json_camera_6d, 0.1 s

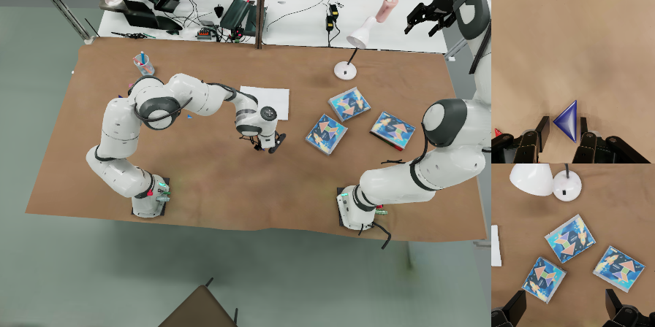R 645 -486 842, -4 30 95, 100 9 2, 87. L 93 -99 1243, 0 31 95, -59 77 -25, 39. Camera 1172, 0 -31 -95
{"right": {"position": [0.645, -0.486, 0.842], "rotation": [0.083, -0.950, 0.302, 0.996, 0.092, 0.016], "gripper": 0.087}, "left": {"position": [0.093, -0.099, 1.243], "rotation": [0.809, 0.560, -0.178, -0.587, 0.770, -0.249], "gripper": 0.039}}

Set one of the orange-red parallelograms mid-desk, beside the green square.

{"right": {"position": [0.644, -0.486, 0.842], "rotation": [0.083, -0.950, 0.302, 0.996, 0.092, 0.016], "gripper": 0.087}, "left": {"position": [0.093, -0.101, 1.240], "rotation": [0.809, 0.561, -0.179, -0.588, 0.770, -0.248], "gripper": 0.039}}
